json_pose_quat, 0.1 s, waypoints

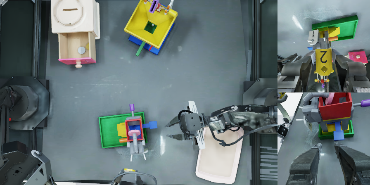R -88 -83 121, -27 82 -50, 96 18 -22, 21. L -215 43 168, 63 -7 -78, 12 99 1, 33. Camera 6 -4 876, 5 3 -100, 1 -100 -3
{"right": {"position": [-0.088, -0.083, 0.121], "rotation": [0.438, -0.594, -0.631, -0.240], "gripper": 0.021}, "left": {"position": [-0.215, 0.043, 0.168], "rotation": [0.334, 0.060, 0.941, -0.018], "gripper": 0.033}}

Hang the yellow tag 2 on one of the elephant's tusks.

{"right": {"position": [-0.099, -0.081, 0.111], "rotation": [0.468, -0.577, -0.621, -0.250]}, "left": {"position": [-0.234, 0.043, 0.138], "rotation": [0.339, 0.063, 0.938, -0.028], "gripper": 0.000}}
